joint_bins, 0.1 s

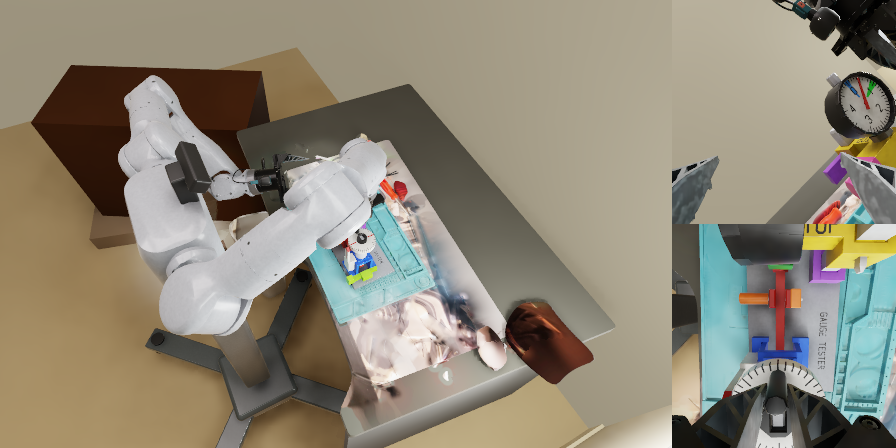R joints 38 -85 -52 -90 83 38 42, 408 -22 181, 1 0 -100, 100 -1 1, 13. L joints 60 -10 4 -117 5 -22 66, 363 192 205, 87 -43 24, -19 -75 -64, 82. Camera 68 -577 1118, 26 51 -82, 89 -45 0

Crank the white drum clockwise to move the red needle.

127 127 127 131 126 126 131 23 128 128 128 128 128 128 128 254
